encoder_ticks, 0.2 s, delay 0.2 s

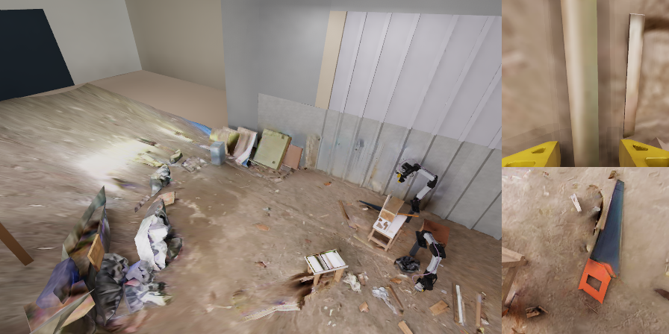R joints -13 78 98 -84 -6 -11, 275 -314 305, 46 -1 -89, -2 -100 0, 94. L joints 94 162 91 -19 0 38, -26 670 -249, 0 0 -100, 83 -56 0, 31. Camera 1019 2453 2089, 32 -75 -58, -92 -39 0
1898,2931,3165,1096,1985,1922,94,3115,3887,3079,1829,2047,2480,31

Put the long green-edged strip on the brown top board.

1898,2931,3165,1096,1985,1922,94,3116,3884,3078,1830,2047,2481,0
